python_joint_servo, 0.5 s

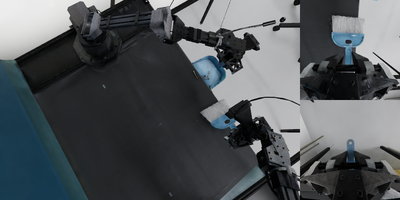R joints 51 68 -57 5 73 -41, -482 -84 -49, -12 -1 -99, 0 100 -1, 22. L joints -47 13 20 4 49 -50, -288 183 72, -6 -13 -99, -100 -1 6, 24. Camera 11 9 792, -10 -15 -98, -85 53 0
right.servo_j([0.886, 1.192, -0.996, 0.091, 1.277, -0.712])
right.gripper.move(0.022)
left.servo_j([-0.824, 0.222, 0.356, 0.077, 0.854, -0.880])
left.gripper.move(0.024)

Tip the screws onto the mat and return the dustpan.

right.servo_j([0.868, 1.177, -0.987, 0.092, 1.282, -0.705])
right.gripper.move(0.000)
left.servo_j([-0.758, 0.331, 0.254, 0.080, 0.854, -0.826])
left.gripper.move(0.000)
